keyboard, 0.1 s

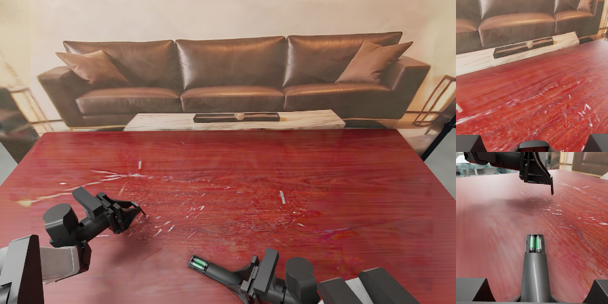R 17 695 240, -88 25 41, 42 0 91, 33. L -285 641 431, 59 12 80, 81 2 -59, 32. Camera 703, 0 69 73, 100 0 0

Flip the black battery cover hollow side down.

R> f1 x13 L> d3 f7 w5 x11
